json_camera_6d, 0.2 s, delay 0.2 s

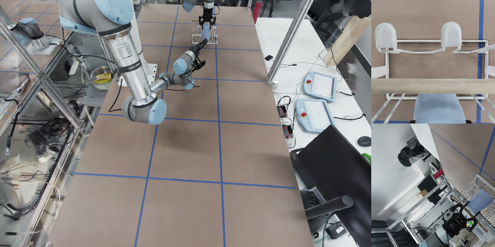R 104 -522 1244, 45 -69 57, -61 23 76, 88. L 175 -807 1622, -1 57 82, 100 4 -1, 61. Camera 1018, 0 -57 -82
{"right": {"position": [0.104, -0.522, 1.244], "rotation": [0.652, 0.691, 0.312, -0.607, 0.229, 0.761], "gripper": 0.088}, "left": {"position": [0.175, -0.807, 1.622], "rotation": [0.041, -0.818, 0.574, 0.999, 0.040, -0.014], "gripper": 0.061}}

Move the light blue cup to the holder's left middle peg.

{"right": {"position": [0.104, -0.522, 1.244], "rotation": [0.651, 0.692, 0.312, -0.608, 0.229, 0.761], "gripper": 0.088}, "left": {"position": [0.173, -0.837, 1.576], "rotation": [0.040, -0.818, 0.574, 0.999, 0.040, -0.013], "gripper": 0.021}}
